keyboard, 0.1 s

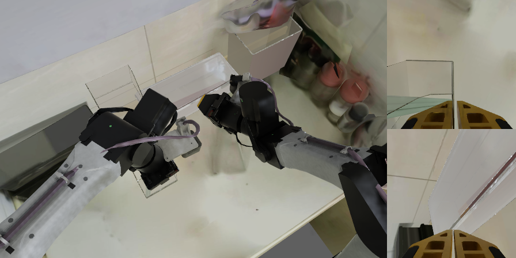R 23 694 396, -69 43 58, 51 86 -2, 0. L -62 665 219, 24 96 11, 52 -4 -86, 2. Camera 806, 0 91 43, 100 0 0

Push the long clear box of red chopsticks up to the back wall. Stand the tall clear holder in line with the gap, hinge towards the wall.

R> a1 r1 s1 q2 L> x2
